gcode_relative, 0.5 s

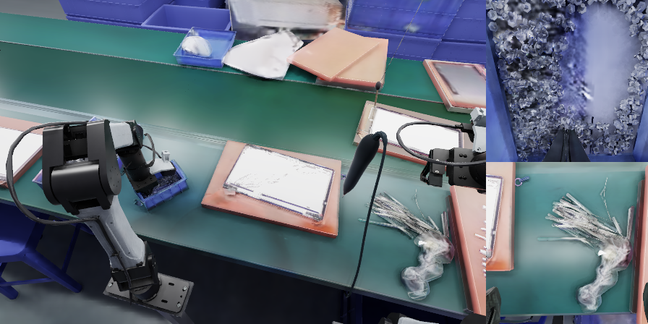R 274 -320 303, 45 0 -89, 2 -100 0, 98. L 257 408 25, -1 0 -100, -65 -76 1, 2. Camera -121 3 719, 63 16 -76, 24 -97 0

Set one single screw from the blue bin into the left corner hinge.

T2 G91 G1 X1.0 Y-3.1 Z73.5 A0.1 B0.0 C0.3 S0.0
